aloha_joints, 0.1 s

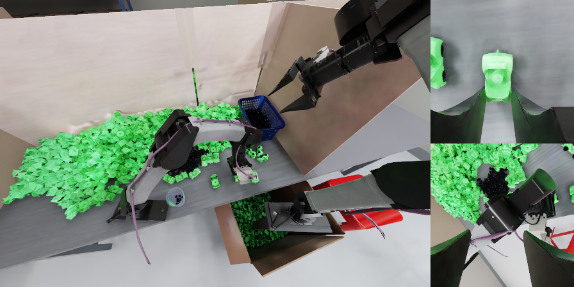R joints 6 85 109 -87 -28 44, 259 -182 352, 37 51 -78, -39 -68 -63, 65. L joints -61 136 110 -73 25 110, 173 -88 19, -44 -9 -89, -20 98 0, 30. Camera -75 -1 569, 61 3 -79, 3 -100 -2
[-1.057, 2.375, 1.916, -1.269, 0.444, 1.916, 0.35, 0.100, 1.475, 1.910, -1.511, -0.483, 0.768, 0.75]

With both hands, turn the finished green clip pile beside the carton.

[-1.056, 2.435, 1.889, -1.275, 0.505, 1.942, 0.65, 0.100, 1.475, 1.910, -1.511, -0.483, 0.768, 0.75]
